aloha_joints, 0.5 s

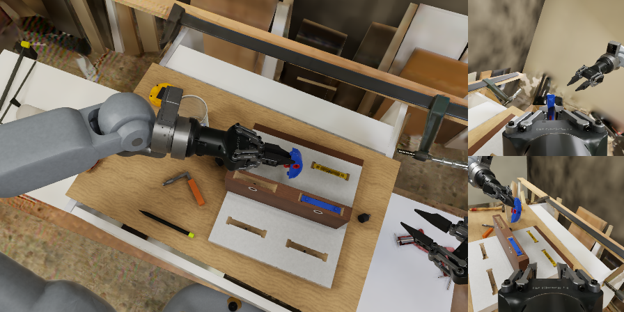R joints -52 -36 24 110 98 -15 -56, 404 -214 567, 40 76 -52, 90 -44 4, 34. L joints 82 32 -48 -118 -128 9 35, 417 22 577, 28 -94 -19, -88 -33 34, 11. Camera 167 18 1161, 34 15 -93, 42 -91 0
[1.423, 0.556, -0.838, -2.067, -2.236, 0.160, 0.614, 0.11, -0.906, -0.624, 0.425, 1.912, 1.717, -0.269, -0.976, 0.33]

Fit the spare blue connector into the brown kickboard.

[1.447, 0.601, -0.867, -1.977, -2.153, 0.211, 0.777, 0.00, -0.978, -0.632, 0.429, 1.727, 1.619, -0.240, -1.225, 0.34]
